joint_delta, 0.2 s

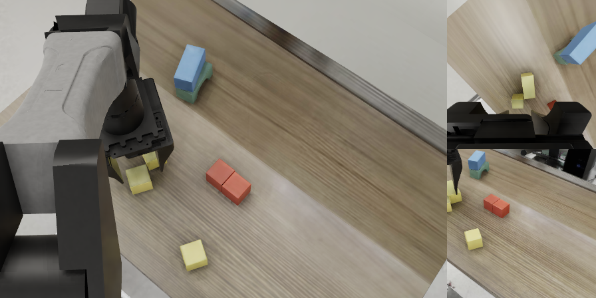R joints 42 97 66 -55 0 -16, 208 169 56, 6 5 -100, 85 -53 2, 51. Camera 49 -107 750, 33 28 -90, 64 -77 0

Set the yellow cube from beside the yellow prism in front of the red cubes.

R499540500512498499499
